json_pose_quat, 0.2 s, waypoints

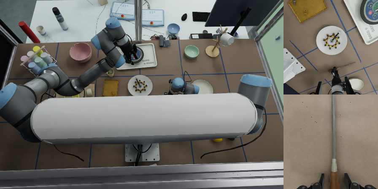R 364 -267 18, 0 0 -100, -10 -99 0, 46. L 502 38 404, -22 -36 -91, 86 -51 -1, 52. Camera -165 23 1438, 37 -2 -93, -4 -100 1
{"right": {"position": [0.364, -0.267, 0.018], "rotation": [0.000, 0.999, -0.051, 0.001], "gripper": 0.046}, "left": {"position": [0.502, 0.038, 0.404], "rotation": [0.105, 0.847, 0.485, -0.188], "gripper": 0.052}}

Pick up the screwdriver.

{"right": {"position": [0.366, -0.267, 0.016]}, "left": {"rotation": [0.105, 0.848, 0.485, -0.188]}}
